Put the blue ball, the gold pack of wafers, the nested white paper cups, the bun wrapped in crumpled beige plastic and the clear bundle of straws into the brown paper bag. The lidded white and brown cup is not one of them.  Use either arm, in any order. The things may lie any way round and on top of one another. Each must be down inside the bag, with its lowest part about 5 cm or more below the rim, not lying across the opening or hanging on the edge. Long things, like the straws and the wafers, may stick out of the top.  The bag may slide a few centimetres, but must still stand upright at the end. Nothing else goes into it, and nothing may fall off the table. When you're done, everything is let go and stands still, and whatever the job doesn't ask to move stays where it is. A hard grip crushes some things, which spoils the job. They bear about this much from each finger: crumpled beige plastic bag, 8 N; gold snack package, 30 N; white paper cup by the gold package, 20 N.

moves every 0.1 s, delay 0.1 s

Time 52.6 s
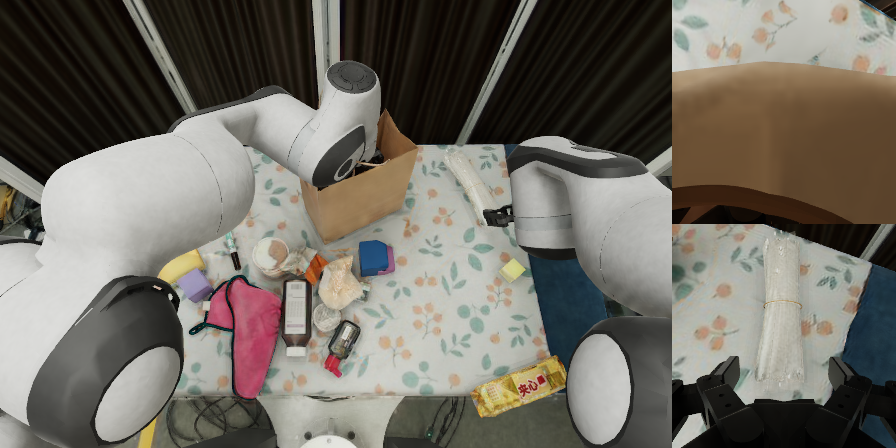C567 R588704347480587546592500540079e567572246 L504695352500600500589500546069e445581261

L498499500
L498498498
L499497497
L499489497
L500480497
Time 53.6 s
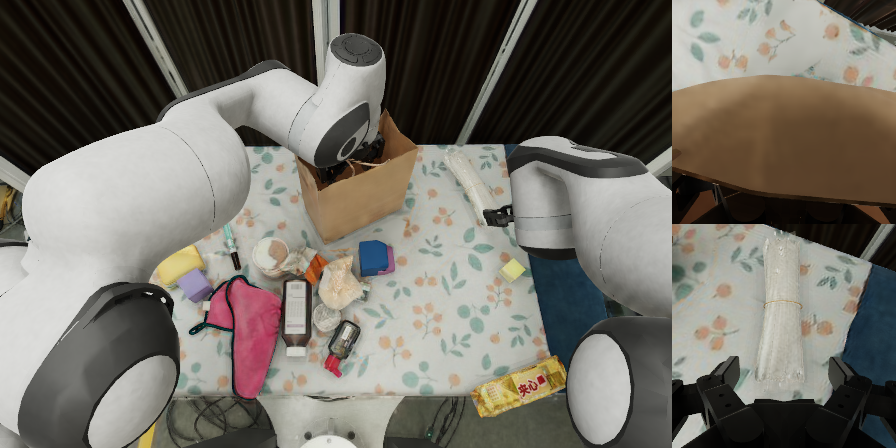C567 R588704347480587546592500540079e567572246 L504682355497600500588502547069e445579259

L502416490499502497500
L503421489499502496500
L505426488499503496500
L509434478499505497500
L513441470500507497500
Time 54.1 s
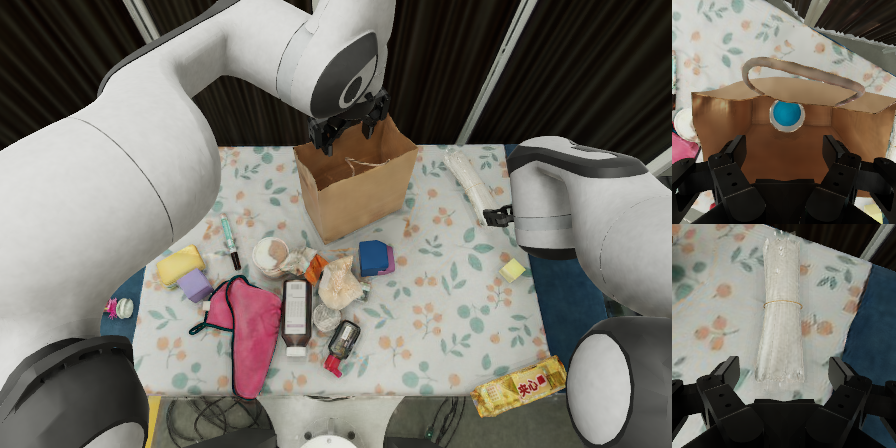C567 R588704347480587546592500540079e567572246 L503652354496600502588502548069e444571250

L516455459500508498500
L517466451501509498500
L514477452500509498500
L510491447500510498500
L506501443500510499500
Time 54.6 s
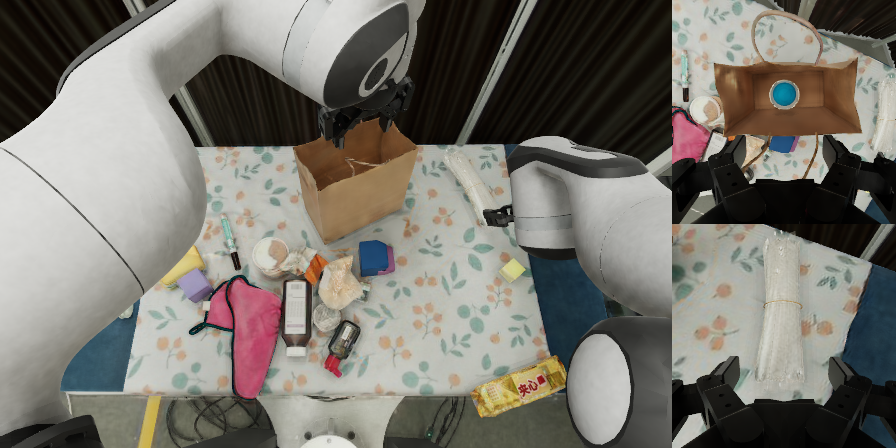C567 R588704347480587546592500540079e567572246 L509636344496600506591501541069e444566240

L503506446501510499500
L501515447502510498500
L499523448503510498500
L497528449503510498500
L494535452503509498500
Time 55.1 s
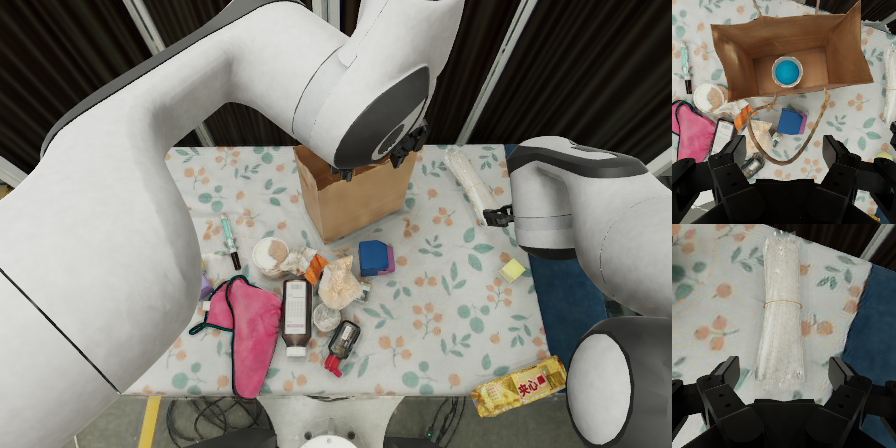C567 R588704347480587546592500540079e567572246 L512638329495600508595503531069e443561229

L491540456502509498500
L489543459502508497500
L490533468502506497500
L488534472502506497516
L487536475502506497516
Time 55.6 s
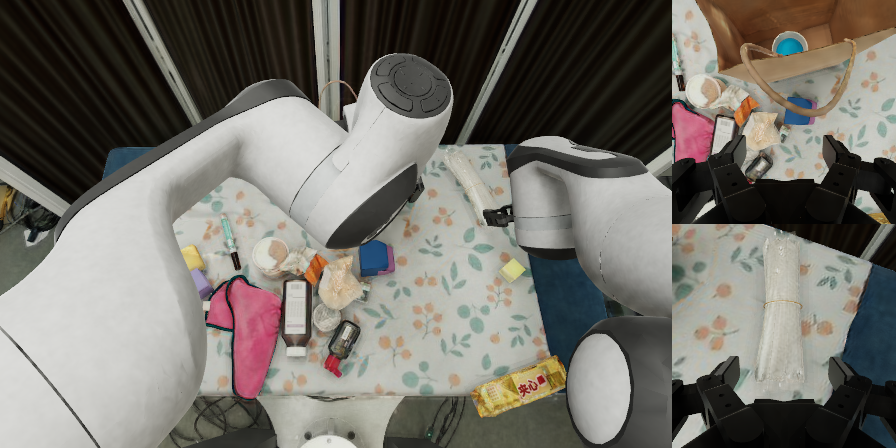C567 R588705347480587546592500540079e567572246 L511652318495599511597503522070e442558220

L486541475502507497514
L488534478502505498500
L486536480502505498500
L485538482503505498500
L483542484503506499500
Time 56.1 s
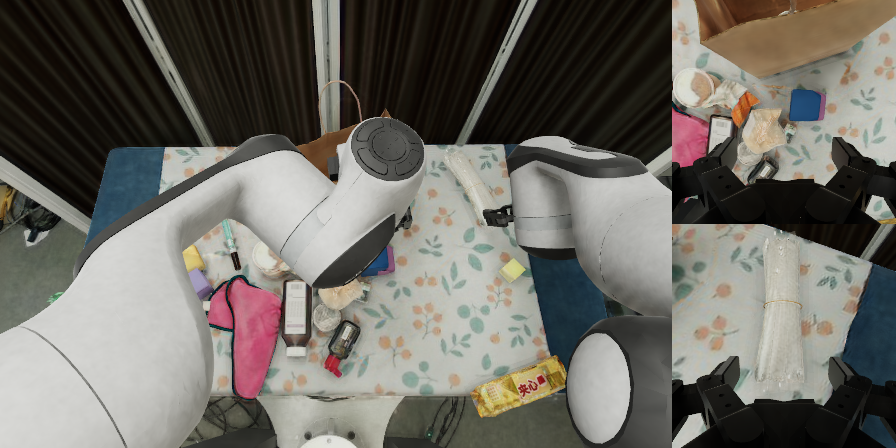C567 R588705347480587546592500540079e567572246 L508665313496599513599501517085e442558218

L483534487503505499500
L482537491503505500500
L483537495503505500500
L483539498503505499500
L484539499503504499500
